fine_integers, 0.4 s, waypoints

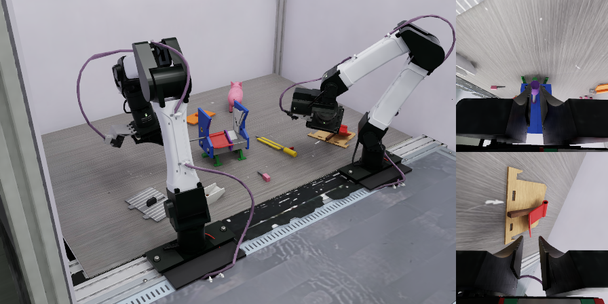R 171 -324 64, 54 -54 -64, 35 -55 76, 24. L 331 181 87, -4 -21 -98, 99 -15 -1, 14. Camera -726 720 745, 71 -50 -50, -58 -82 0
17064,-32382,6402,22021,7271,4841,2367,33131,18098,8666,22758,19510,-2571,1373

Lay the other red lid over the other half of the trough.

16528,-32707,5965,22008,7537,4519,2306,33126,18098,8661,22758,19512,-2574,0
